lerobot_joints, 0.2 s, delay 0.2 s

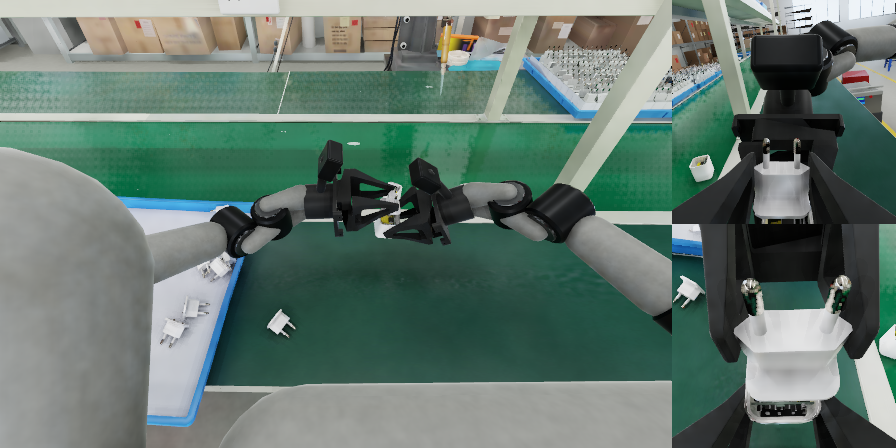R joints -5 51 -17 -127 15 15 -59, 464 -35 117, 8 87 -48, 99 -3 12, 35. L joints -34 47 -58 -97 46 -31 -49, 459 -27 183, -1 -100 5, -99 0 -14, 33. Torso joints 570. Base. Camera 64 59 539, 69 0 -72, -1 -100 -1
{"right_j1.pos": -4.9, "right_j2.pos": 51.2, "right_j3.pos": -17.0, "right_j4.pos": -127.2, "right_j5.pos": 15.4, "right_j6.pos": 14.9, "right_j7.pos": -59.2, "right_grip.pos": 39, "left_j1.pos": -33.8, "left_j2.pos": 47.2, "left_j3.pos": -57.6, "left_j4.pos": -96.9, "left_j5.pos": 45.8, "left_j6.pos": -31.0, "left_j7.pos": -48.9, "left_grip.pos": 37, "t1.pos": 570.0, "forward.pos": 0.0, "left.pos": 0.0, "turn_left.pos": 0.0}

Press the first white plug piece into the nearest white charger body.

{"right_j1.pos": -4.9, "right_j2.pos": 51.2, "right_j3.pos": -17.0, "right_j4.pos": -127.2, "right_j5.pos": 15.4, "right_j6.pos": 14.9, "right_j7.pos": -59.2, "right_grip.pos": 0, "left_j1.pos": -20.6, "left_j2.pos": 46.9, "left_j3.pos": -42.0, "left_j4.pos": -105.2, "left_j5.pos": 39.7, "left_j6.pos": -21.0, "left_j7.pos": -53.3, "left_grip.pos": 0, "t1.pos": 570.0, "forward.pos": 0.0, "left.pos": 0.0, "turn_left.pos": 0.0}
